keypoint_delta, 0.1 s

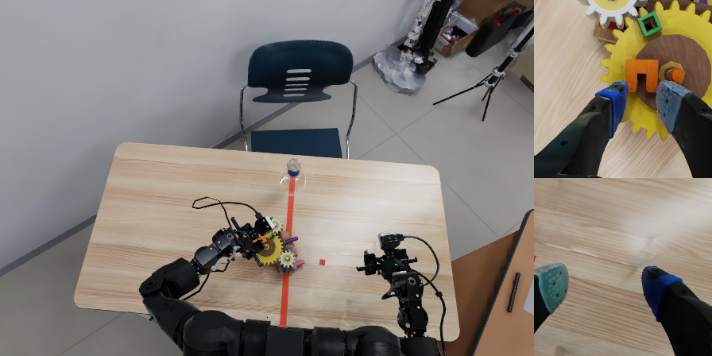R 329 1099 300, -10 77 63, 99 0 16, 50. L -13 1142 343, 41 87 28, 53 2 -85, 21. Camera 1249, 1 90 44, 100 -1 0

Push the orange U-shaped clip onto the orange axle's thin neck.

R500500500495500499504500501 L503501494493499511515501476
